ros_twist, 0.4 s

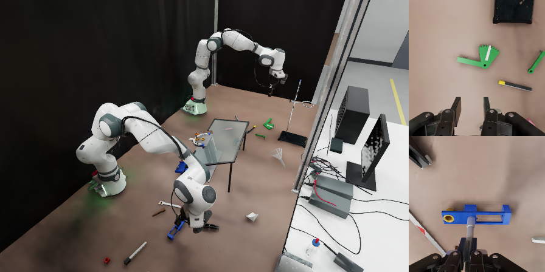R 509 -563 92, -50 3 -86, -5 -100 0, 10. L 597 635 284, -5 1 -100, 4 -100 -1, 34. Camera 954 -1103 1122, -39 70 -60, 88 48 0

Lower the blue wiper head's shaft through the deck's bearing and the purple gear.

right_twist: {linear: {x: 0.001, y: 0.012, z: 0.077}, angular: {x: 0.07, y: -0.07, z: 0.05}}
right_gripper: {position: 0.000}
left_twist: {linear: {x: -0.027, y: -0.113, z: 0.038}, angular: {x: -0.23, y: 0.03, z: -0.02}}
left_gripper: {position: 0.064}
